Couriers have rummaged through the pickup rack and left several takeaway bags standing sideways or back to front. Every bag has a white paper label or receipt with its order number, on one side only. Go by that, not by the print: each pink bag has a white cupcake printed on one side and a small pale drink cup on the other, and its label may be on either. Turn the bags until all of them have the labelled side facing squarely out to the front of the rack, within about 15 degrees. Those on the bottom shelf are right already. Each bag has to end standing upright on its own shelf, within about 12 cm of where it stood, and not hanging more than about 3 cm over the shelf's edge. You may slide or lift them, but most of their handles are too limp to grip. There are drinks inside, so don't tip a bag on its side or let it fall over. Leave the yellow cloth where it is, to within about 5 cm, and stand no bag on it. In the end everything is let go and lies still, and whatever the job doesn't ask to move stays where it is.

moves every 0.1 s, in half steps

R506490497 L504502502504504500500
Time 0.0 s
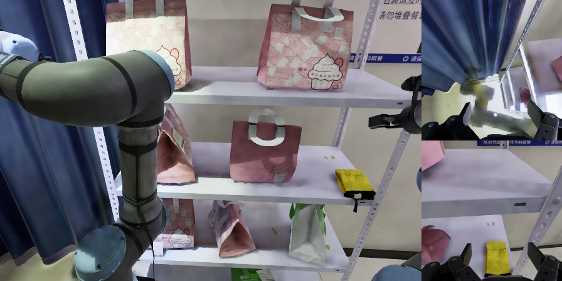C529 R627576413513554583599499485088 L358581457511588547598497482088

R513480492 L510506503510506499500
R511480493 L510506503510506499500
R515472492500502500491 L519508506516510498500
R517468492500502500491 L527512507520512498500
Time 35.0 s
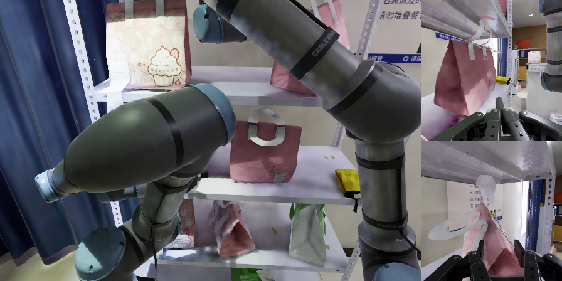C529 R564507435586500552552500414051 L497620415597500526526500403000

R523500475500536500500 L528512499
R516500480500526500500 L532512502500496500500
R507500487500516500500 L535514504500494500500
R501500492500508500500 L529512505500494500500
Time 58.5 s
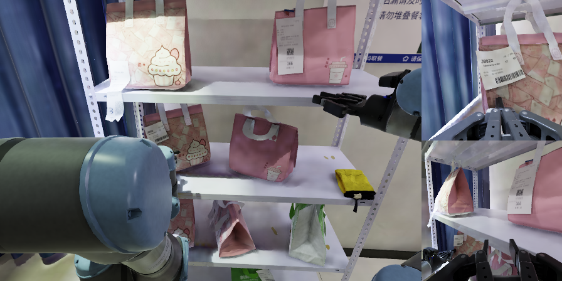C529 R570553410434500575575500566037 L447619452473500596596500527000

R511542491500498498515 L463502527500492500500
R513546492500498500515 L461502529500490500500
R511538495500500500505 L469502524500492500500
R511540495 L469500524500492500500
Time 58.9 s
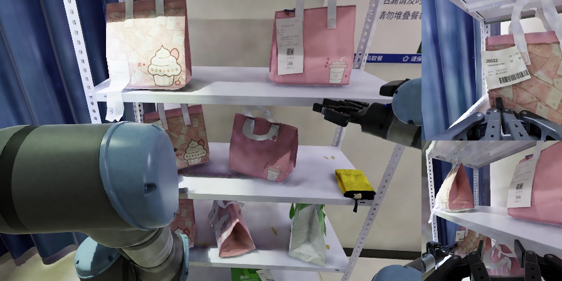C529 R572557409434500575575500566052 L443619455470500595595500530000

R511540495 L469500526500492500500
R511544495 L465500528500492500500
R511546493 L463500531500490500500
R509538495 L469502526500492500500
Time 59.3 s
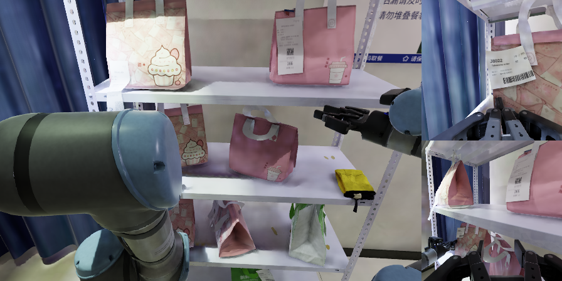C529 R573562409434500575575500566052 L439619458467500594594500533000

R510538501500498500513 L471502528500492500500
R509540507500498500513 L471502530500490500500
R510542513500498500513 L470500534500490500500
R510546517500498500513 L468500536500490500500
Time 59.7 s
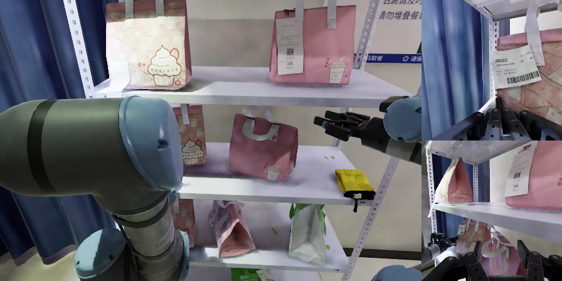C529 R574567409433500574574500567063 L436619462463500593593500537000

R508538513500500500505 L473500529500492500500
R508538515 L476502531500492500500
R508538515 L480502535500490500500
R510542517 L480502539500490500500
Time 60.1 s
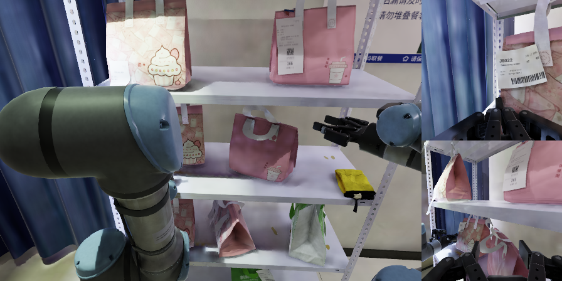C529 R575571411433499574574500567065 L433619466460500592592500540000

R510544519 L481500543500488500500
R508536515 L486500536500490500500
R508536517498498500512 L491500525500494500500
R509536521498498500512 L494502515
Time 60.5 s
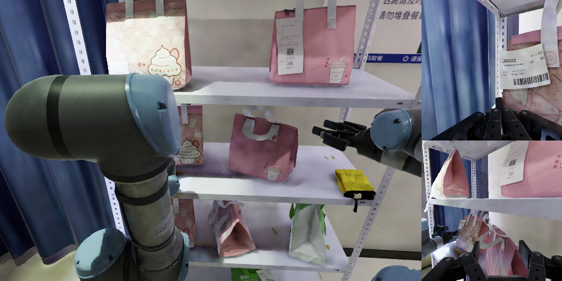C529 R576575413433499574574500567065 L431619470456500590590500544000

R509538525498498500512 L497502508
R509538527498498500512 L498502504
R510540529
R510540529
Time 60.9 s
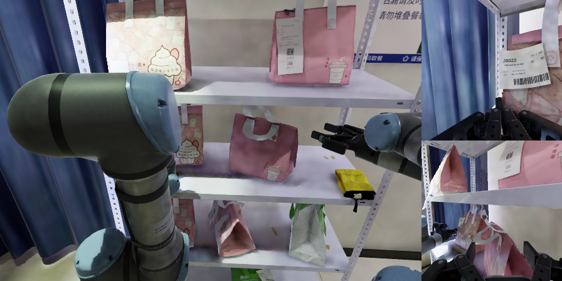C529 R577579417433500574574500567077 L431619471456500590590500544000

R510540531
R510540531
R507534525
R507532525500500500511
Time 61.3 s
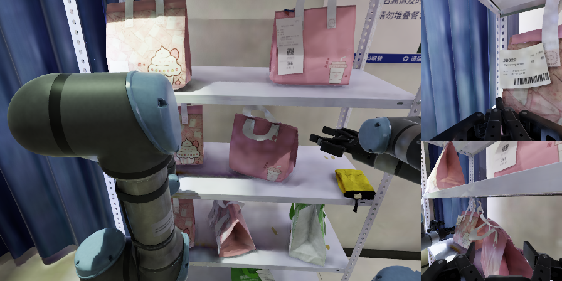C529 R578584420432500574574500568077 L431619471456500590590500544000

R507530523500500500511
R507528523500500500511
R507528521500500500511
R505526522
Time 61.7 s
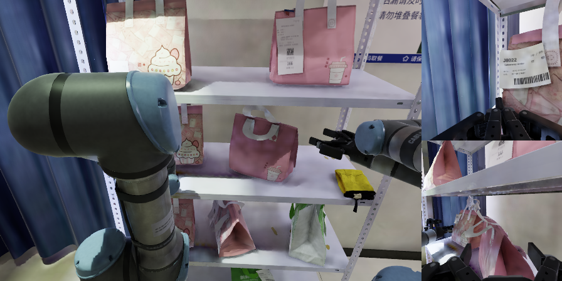C529 R579587423432500574574500568088 L431619471456500590590500544000

R504524520
R504522518
R504520516
R504518514
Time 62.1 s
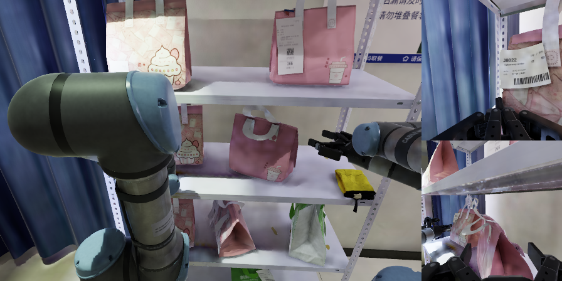C529 R580589426432500574574500568088 L431619471456500590590500544000

R503516512
R503516512
R503514510
R503512510
